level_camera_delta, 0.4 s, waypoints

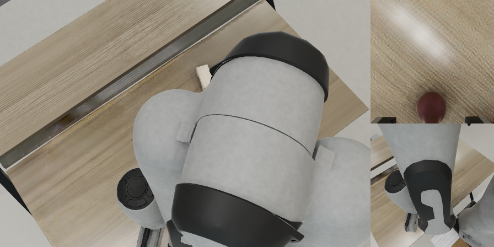R -50 1021 137, 10 99 -2, 22 0 98, 56. Camera 1067, 0 95 33, 100 0 0

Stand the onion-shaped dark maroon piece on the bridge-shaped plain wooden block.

R501529500500500500502
